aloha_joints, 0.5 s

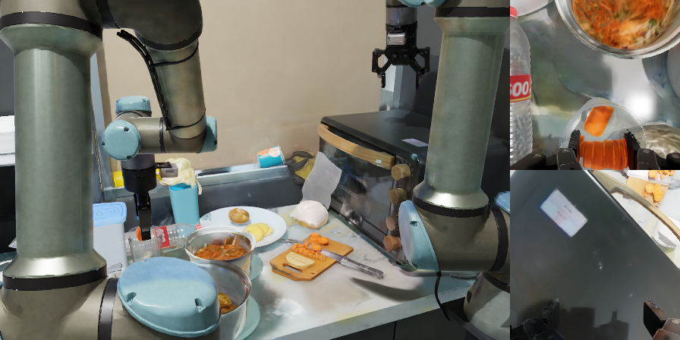R joints 65 -88 91 -102 -98 20, 536 -438 442, 9 -18 -98, 71 70 -6, 82. L joints 72 -69 114 -135 -90 -104, 545 265 134, 0 -1 -100, -100 5 0, 45. Camera -465 371 645, 88 -34 -34, -36 -93 0
[1.260, -1.213, 1.985, -2.362, -1.573, -1.820, 0.51, 1.142, -1.544, 1.582, -1.778, -1.706, 0.355, 0.94]

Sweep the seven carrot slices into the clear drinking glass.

[1.257, -1.212, 1.990, -2.367, -1.568, -1.823, 0.68, 1.142, -1.544, 1.582, -1.778, -1.706, 0.355, 0.94]
